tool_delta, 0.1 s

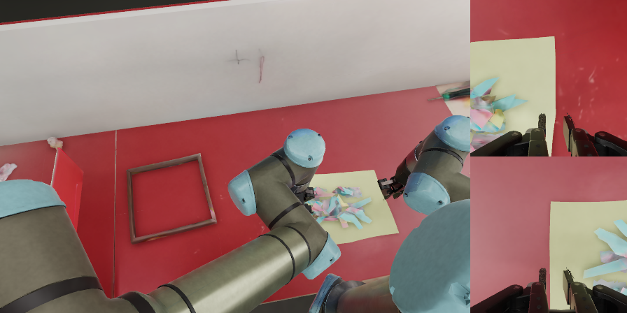R 431 811 328, 0 100 0, -99 0 -13, 22. L 131 811 298, 0 100 1, -100 0 -2, 23. Camera 859, 0 88 48, 100 0 0

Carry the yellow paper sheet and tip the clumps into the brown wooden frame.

R500501503500500500501 L501501504500500500499
